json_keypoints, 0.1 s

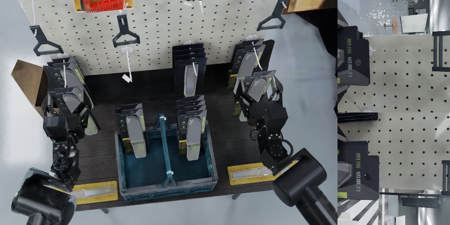R 588 -226 391, 100 1 -1, 1 -100 3, 78. L 588 274 415, 99 0 -13, 0 -100 2, 78. Camera 137 57 1412, 35 -4 -94, -10 -99 0
{"right": {"points": [468.2, -227.3, 392.6, 587.7, -177.2, 389.8, 588.6, -275.2, 392.2]}, "left": {"points": [469.2, 273.7, 431.0, 588.3, 224.8, 416.4, 588.0, 322.9, 414.5]}}

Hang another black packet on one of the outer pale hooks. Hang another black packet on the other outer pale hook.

{"right": {"points": [478.9, -233.2, 378.6, 598.5, -188.2, 377.0, 599.3, -276.1, 379.2]}, "left": {"points": [477.2, 280.3, 415.5, 596.6, 236.9, 402.9, 596.3, 323.9, 401.2]}}
